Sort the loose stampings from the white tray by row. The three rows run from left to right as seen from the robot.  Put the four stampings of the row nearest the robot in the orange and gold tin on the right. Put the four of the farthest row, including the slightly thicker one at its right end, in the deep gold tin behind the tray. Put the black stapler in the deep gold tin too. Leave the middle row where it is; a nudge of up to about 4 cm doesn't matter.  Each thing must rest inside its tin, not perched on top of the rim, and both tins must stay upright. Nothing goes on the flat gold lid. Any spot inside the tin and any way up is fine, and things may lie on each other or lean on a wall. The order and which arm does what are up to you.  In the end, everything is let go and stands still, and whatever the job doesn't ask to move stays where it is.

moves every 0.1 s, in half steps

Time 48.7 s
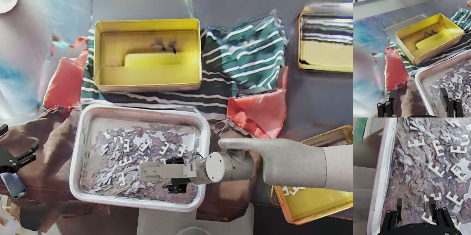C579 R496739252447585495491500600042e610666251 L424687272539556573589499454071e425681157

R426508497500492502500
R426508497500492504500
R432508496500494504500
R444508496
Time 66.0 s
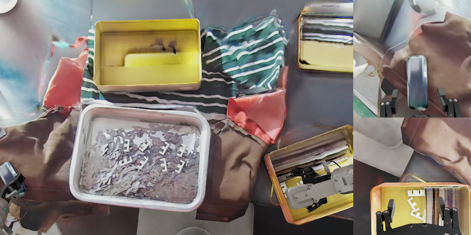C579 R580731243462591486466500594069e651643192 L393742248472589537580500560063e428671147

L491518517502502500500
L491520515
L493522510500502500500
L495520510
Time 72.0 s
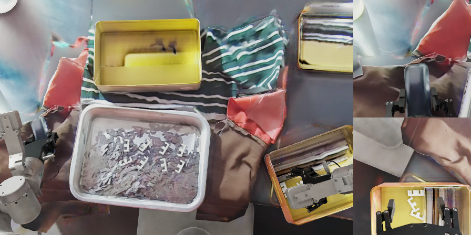C579 R580731243462591486466500594069e651643192 L415738281483576563596498528040e416676162

L519492523506508502490
L521494523506508500490
L522494525504508502490
L517494523504506502490
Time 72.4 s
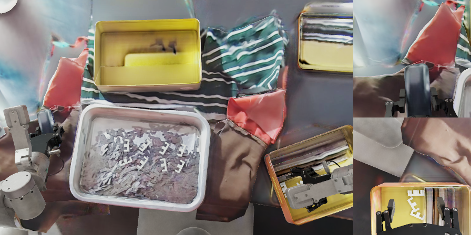C579 R580731243462591486466500594069e651643192 L419737285486574566597498523040e415676165

L517494523504506502490
L517494523504508502490
L517494523504508502490
L517496523504506502490
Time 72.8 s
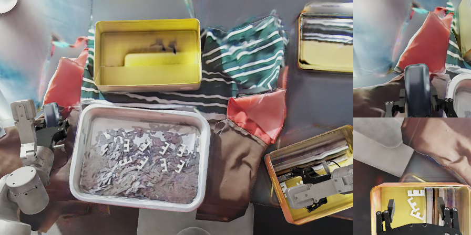C579 R580731243462591486466500594069e651643192 L422736289488572569598498519040e413677167

L517496523504506502490
L515494521504506502490
L515494523504508502490
L517494523506508502490
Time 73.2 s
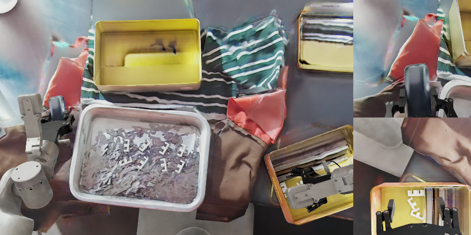C579 R580731243462591486466500594069e651643192 L426734294491569572599499514040e412677171

L517494523506506502490
L517496521504506502490
L515494523504508502490
L515494523504508502490
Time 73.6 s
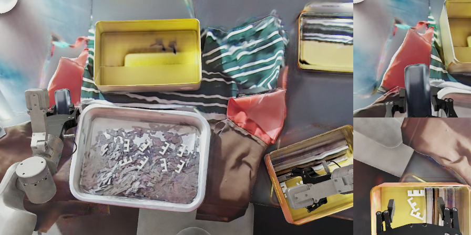C579 R580731243462591486466500594069e651643192 L430733299494566574600499509040e410678174

L517494523504506502490e499510518
L519494523504506502490e499510518
L517494521504506502490
L515496521500508502490
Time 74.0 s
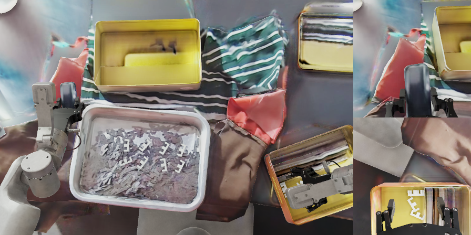C579 R580731243462591486466500594069e651643192 L433731303497565576600500504040e410679178

L517494523496508502490
L517494523496506502490
L515492523498506502490
L515494523496508500490
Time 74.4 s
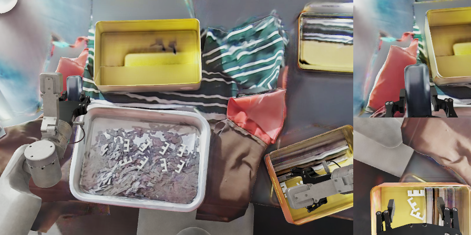C579 R580731243462591486466500594069e651643192 L437730307499566575600501500040e408680184

L515494523496506500490
L515494523496506502490
L517494523496508502490
L515492523496506502490
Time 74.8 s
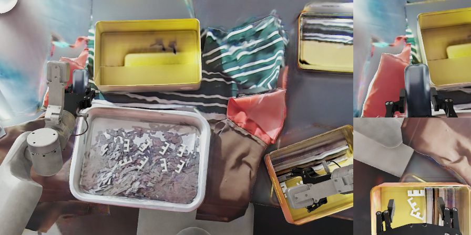C579 R580731243462591486466500594069e651643192 L441729311503569572600502494040e407680191

L515494523496506502490
L516494525496508502490
L515494523496506502490
L515494523496506500490
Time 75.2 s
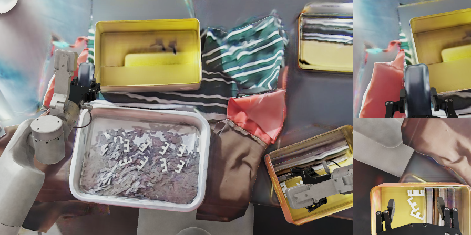C579 R580731243462591486466500594069e651643192 L445728315506571570599502490040e407681198

L517494523496506500490
L515494523496506502490
L518496525496506500490
L518496525496506500490
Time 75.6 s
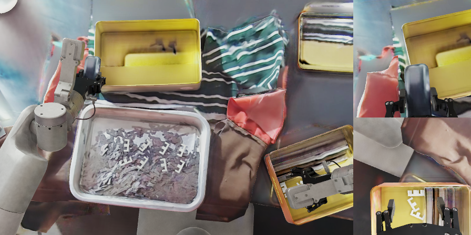C579 R580731243462591486466500594069e651643192 L448727319508574567599503485040e408682204

L517496523496506500490
L517496523496508500490e498490536
L517498523496508500490e496484538
L513498523496506502490
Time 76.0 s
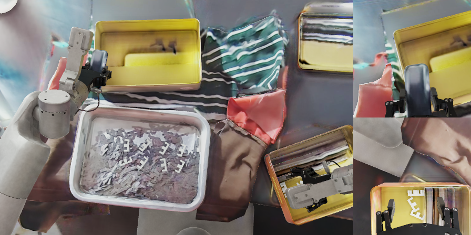C579 R580731243462591486466500594069e651643192 L452726324511576565598502480040e408682211

L515500523496506502490
L518502525496506502490
L517502523496506502490e500484538
L519502523496506500490e498478538
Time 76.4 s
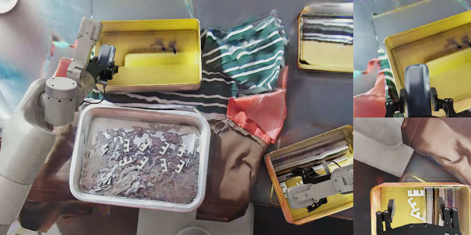C579 R580731243462591486466500594069e651643192 L456727328514578561597502475040e410681218

L512504525496506502490
L513506523496506502490
L515510521496506500490
L515512521494506500490e504484534
